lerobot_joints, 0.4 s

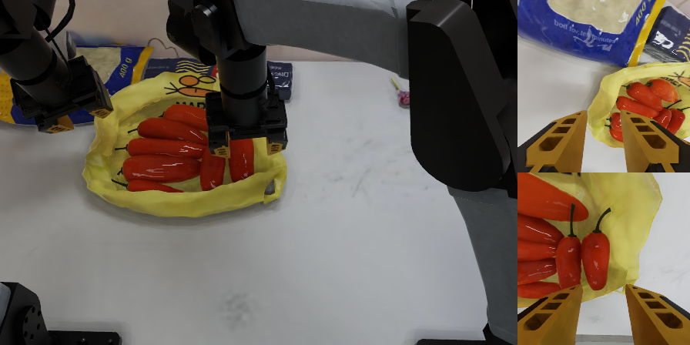R joints 48 126 106 -71 0 42, 284 31 69, -1 -2 -100, 10 -99 2, 50. L joints -1 89 62 -50 3 -23, 315 269 99, 23 -5 -97, 37 -92 14, 39. Camera -81 5 570, 54 2 -84, 2 -100 -1
{"right_j1.pos": 47.8, "right_j2.pos": 126.1, "right_j3.pos": 105.9, "right_j4.pos": -70.8, "right_j5.pos": 0.4, "right_j6.pos": 41.9, "right_grip.pos": 54, "left_j1.pos": -0.6, "left_j2.pos": 88.9, "left_j3.pos": 61.8, "left_j4.pos": -49.5, "left_j5.pos": 2.7, "left_j6.pos": -23.5, "left_grip.pos": 42}

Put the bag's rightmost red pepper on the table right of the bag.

{"right_j1.pos": 48.3, "right_j2.pos": 128.5, "right_j3.pos": 103.6, "right_j4.pos": -64.6, "right_j5.pos": 0.6, "right_j6.pos": 42.7, "right_grip.pos": 54, "left_j1.pos": -1.1, "left_j2.pos": 94.1, "left_j3.pos": 61.4, "left_j4.pos": -42.6, "left_j5.pos": 3.0, "left_j6.pos": -22.6, "left_grip.pos": 41}
